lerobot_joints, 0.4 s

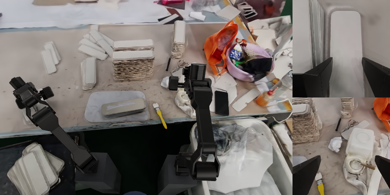R joints -1 70 73 -44 -1 1, 353 -229 269, 76 1 -65, -1 -100 -3, 86. L joints 48 127 96 -31 8 14, 370 610 27, 41 26 -87, 53 -85 0, 46. Camera -180 -38 947, 54 0 -84, 3 -100 2
{"right_j1.pos": -0.8, "right_j2.pos": 69.8, "right_j3.pos": 73.0, "right_j4.pos": -43.5, "right_j5.pos": -1.2, "right_j6.pos": 1.2, "right_grip.pos": 100, "left_j1.pos": 48.2, "left_j2.pos": 127.1, "left_j3.pos": 95.7, "left_j4.pos": -30.6, "left_j5.pos": 7.9, "left_j6.pos": 14.3, "left_grip.pos": 53}

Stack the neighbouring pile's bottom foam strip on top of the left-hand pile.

{"right_j1.pos": -0.8, "right_j2.pos": 69.8, "right_j3.pos": 73.0, "right_j4.pos": -43.5, "right_j5.pos": -1.2, "right_j6.pos": 1.2, "right_grip.pos": 100, "left_j1.pos": 48.2, "left_j2.pos": 128.3, "left_j3.pos": 94.8, "left_j4.pos": -28.8, "left_j5.pos": 7.9, "left_j6.pos": 14.0, "left_grip.pos": 53}
